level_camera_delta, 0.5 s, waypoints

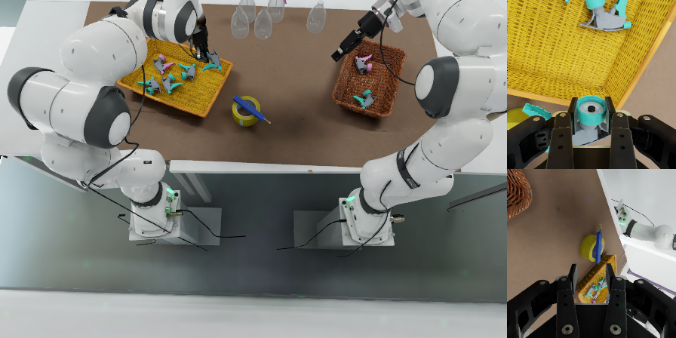R 287 822 702, -69 59 -41, -38 -78 -49, 41. L -174 885 757, 10 99 9, 1 -9 100, 32. Camera 1054, 0 94 33, 100 0 0

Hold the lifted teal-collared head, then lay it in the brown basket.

R341496511483492528499 L607473453533591490469
